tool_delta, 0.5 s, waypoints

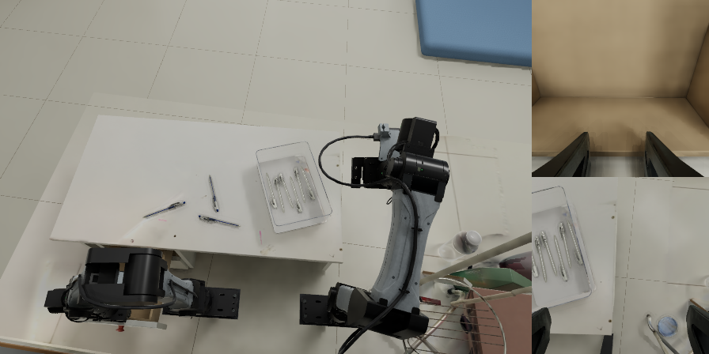R 269 681 366, 2 88 48, 100 -1 -3, 98. L -403 1017 88, 0 100 -10, 100 0 -5, 41. Camera 1258, 1 89 46, 100 -1 0

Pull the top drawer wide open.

R500500500 L452497501502487502499
